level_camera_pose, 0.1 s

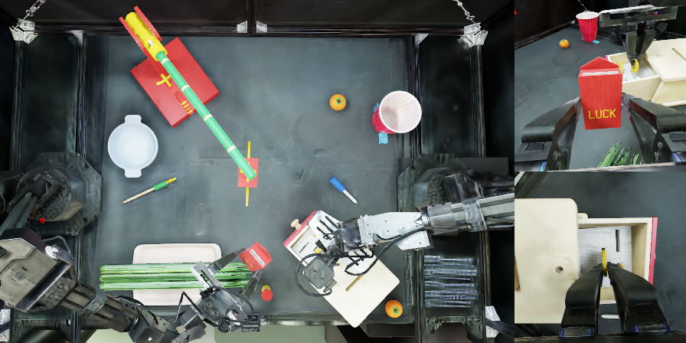R 172 904 -115, -22 94 -27, -73 3 69, 3. L 2 859 -142, 73 30 61, 64 1 -77, 49. Camera 1005, 2 100 6, 100 -2 0
R543726221478594473427503569003 L500715214573530561564501423049

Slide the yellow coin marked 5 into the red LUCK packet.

R541715222478594473426502567000 L500715214573530561564501423006
